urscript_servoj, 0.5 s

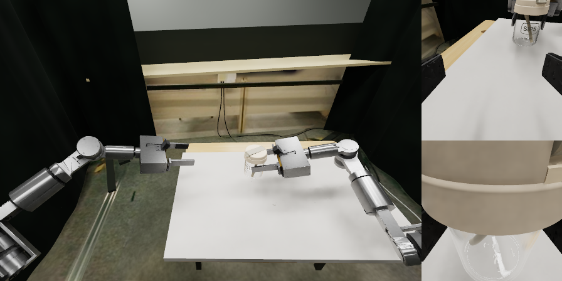R joints 149 -71 -111 -46 102 87 -77, 611 -159 114, 9 96 -27, 100 -10 0, 71. L joints -129 -71 134 -88 -87 44 47, 640 91 135, 27 -92 -28, -96 -29 1, 94. Torso joints 29. Base. Camera 52 0 624, 81 0 -59, -1 -100 -2
servoj([2.6082, -1.2342, -1.9332, -0.8024, 1.7762, 1.5241, -1.3412]) # right
rq_move(63) # right
servoj([-2.2578, -1.2396, 2.3425, -1.5315, -1.5185, 0.7638, 0.8142]) # left
rq_move(0) # left
set_torso([0.029])
set_base([0.000, 0.000, 0.0000])

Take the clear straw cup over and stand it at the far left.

servoj([2.7201, -1.2979, -1.9740, -0.5998, 1.7848, 1.6036, -1.4552]) # right
rq_move(80) # right
servoj([-2.3595, -1.5202, 2.2363, -1.1430, -1.7076, 1.0313, 1.2160]) # left
set_base([0.000, 0.000, 0.0047])
